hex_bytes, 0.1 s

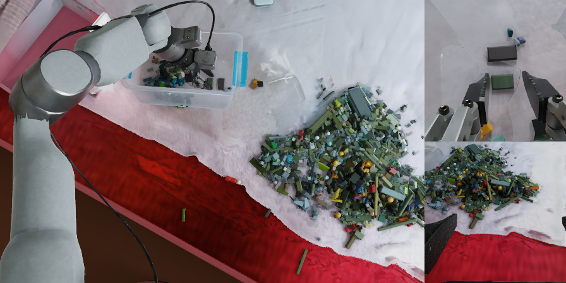R 402 1046 -14, 21 57 79, 97 -1 -25, 100. L -7 1255 549, 43 90 -4, -8 -1 -100, 34. Camera 1274, 0 96 29, 100 0 0

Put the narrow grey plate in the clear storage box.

80080080080080080000081880774080B8197F7A80
